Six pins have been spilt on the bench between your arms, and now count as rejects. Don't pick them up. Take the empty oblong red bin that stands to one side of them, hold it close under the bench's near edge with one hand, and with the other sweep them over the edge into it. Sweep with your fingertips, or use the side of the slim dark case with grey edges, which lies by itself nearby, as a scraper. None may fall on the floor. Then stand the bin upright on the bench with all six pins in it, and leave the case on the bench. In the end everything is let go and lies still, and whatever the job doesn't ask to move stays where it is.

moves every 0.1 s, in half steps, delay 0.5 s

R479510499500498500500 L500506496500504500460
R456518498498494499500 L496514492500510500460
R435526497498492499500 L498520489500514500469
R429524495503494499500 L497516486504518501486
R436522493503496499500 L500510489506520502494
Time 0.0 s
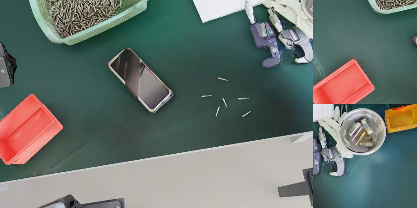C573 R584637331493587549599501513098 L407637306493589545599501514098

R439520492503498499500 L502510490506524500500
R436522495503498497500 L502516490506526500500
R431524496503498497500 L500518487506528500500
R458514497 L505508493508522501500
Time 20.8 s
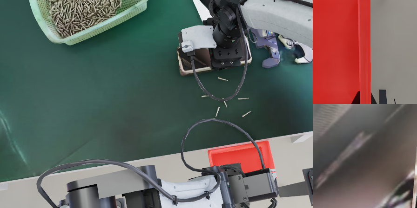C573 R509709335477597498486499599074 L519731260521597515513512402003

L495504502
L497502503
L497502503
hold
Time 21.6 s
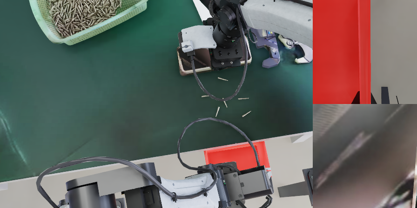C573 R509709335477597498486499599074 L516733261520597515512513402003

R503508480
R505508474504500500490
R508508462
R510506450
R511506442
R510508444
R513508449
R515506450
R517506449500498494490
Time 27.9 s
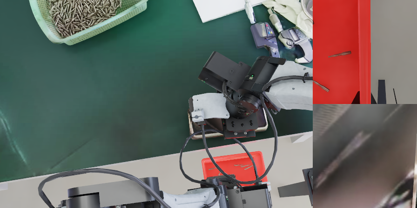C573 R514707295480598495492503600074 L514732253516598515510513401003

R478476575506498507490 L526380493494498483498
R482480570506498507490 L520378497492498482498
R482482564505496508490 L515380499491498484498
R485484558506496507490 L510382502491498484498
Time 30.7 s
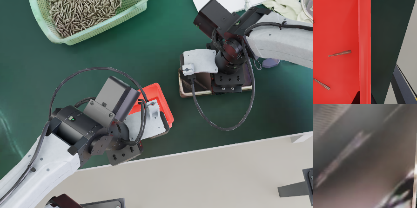C573 R509709320476597497493502600074 L462693284515598512536506407003

L507514492498504493498
L507514492498504493498
L508512495498504493498
L508506495498504495498
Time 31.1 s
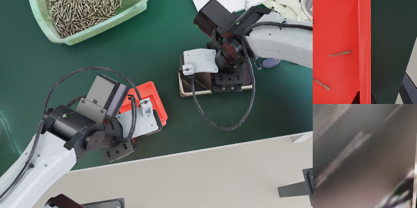C573 R509709320476597497493502600074 L459696286516598513535507407003

L509500493498504495498
L509500493498504495498
L509500493498504495498
L509500493498504495498
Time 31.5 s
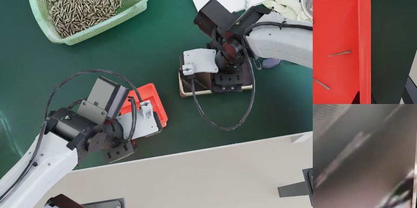C573 R509709320476597497493502600074 L458699286516598513535507406003

L509500493498504495498
L509500493498504495498
L509500493498504495498
L508500495498504495498
L505498498
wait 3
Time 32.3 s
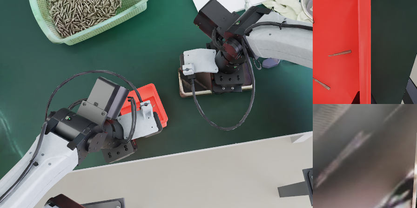C573 R509709320476597497493502600074 L459700286517598513534507406003

hold
L497500503
L497500503
L497500503
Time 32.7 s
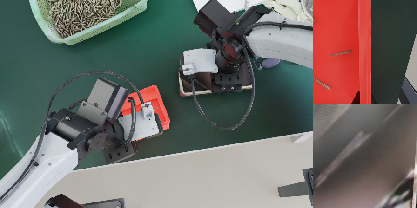C573 R509709320476597497493502600074 L460700285520597511532504406003

hold
hold
hold
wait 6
R500500500500498500525 L500498500500498500534
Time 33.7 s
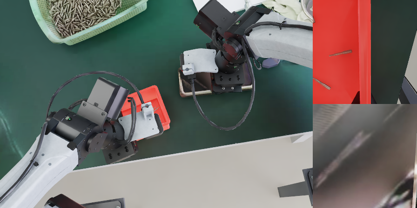C573 R509709320476597497493502600074 L460700285520597512532505405003

R500500500500498500525 L500498500500498500534
R496500499499498502517 L500498500500498500520
R492498493
R492498493
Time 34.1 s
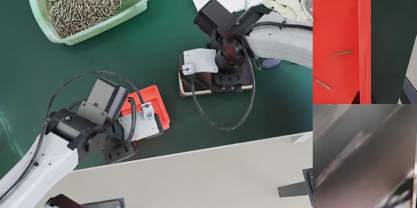C573 R509709320476597497493502600074 L460700285519597512532505406003

R492498493
R492482493 L502480501
R492466493 L502460501
R490438498 L502426505501500496540
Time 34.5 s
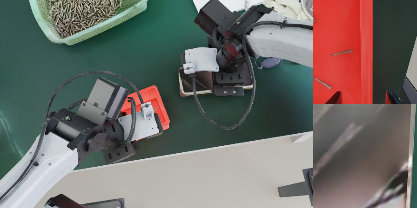C573 R510710321478597499494500600097 L460700285519597512532505406035

R486416503504498508500 L506400513507502492540
R483394506505498508500 L501384513509502482540
R483378506507498509500 L497378507508504473523
R482380508508498512500 L497384501508506467511
R485390507510498512500 L503392499509510465500
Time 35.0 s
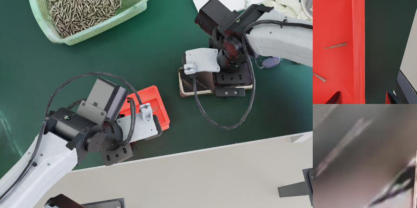C573 R511708320480598495494503600097 L459698283517598509533503406046

R488412504509498510500 L508414496507512471500
R491426501507498509500 L511428498507514475500
R493448502505498508500 L513454499505514481500
R493462502505498508500 L513470499505512487500
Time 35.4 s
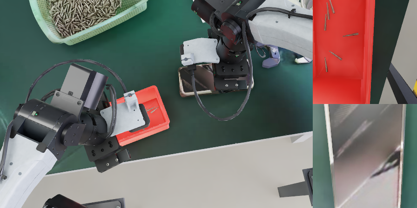C573 R511696320481598494494505600097 L456681284523597511538502407096

R494470498505498508500 L513480499504510491500
R495472496506498507500 L511482498503508493500
R493472495504498506500 L511482500503506493500
R494476498504498506500 L511484500503506493500
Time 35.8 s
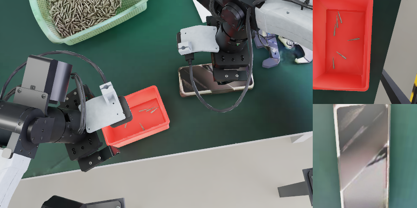C573 R510686321480598495494504600097 L454669284533594513538500408096

R496484500 L508488501502504494500
R496494499 L504492500
R498498499 L503496499
hold
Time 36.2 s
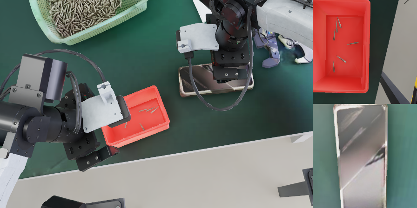C573 R510683321479598496494503600097 L455667284536592513536499407096

hold
hold
hold
hold
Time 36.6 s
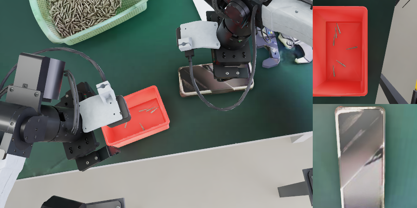C573 R509681321477597497494502600097 L456666284539591513534499406096

hold
hold
hold
hold
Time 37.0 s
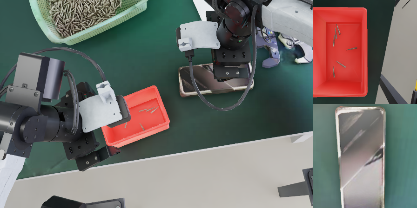C573 R509681321477597497493502600097 L456666284539591513533499406096

hold
hold
hold
hold
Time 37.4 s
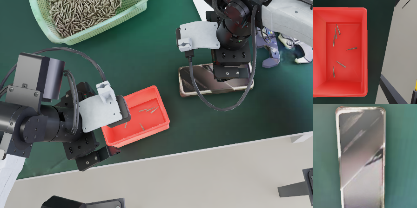C573 R509681321477597497493502600097 L456666284539591513533499406096

done
